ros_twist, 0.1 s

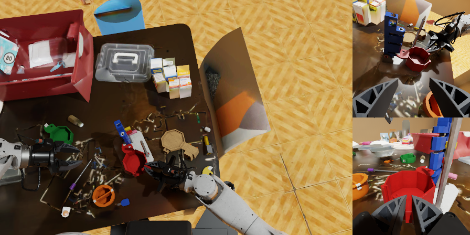R 312 89 77, 36 89 -27, 93 -38 -1, 8. L 322 332 203, 16 -78 -61, -86 -41 29, 57. Camera 69 -40 1194, 38 2 -92, 1 -100 -1

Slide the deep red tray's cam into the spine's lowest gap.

right_twist: {linear: {x: 0.004, y: 0.003, z: 0.000}, angular: {x: 0.00, y: 0.00, z: 0.00}}
right_gripper: {position: 0.000}
left_twist: {linear: {x: 0.000, y: 0.000, z: 0.000}, angular: {x: 0.00, y: 0.00, z: 0.00}}
left_gripper: {position: 0.057}
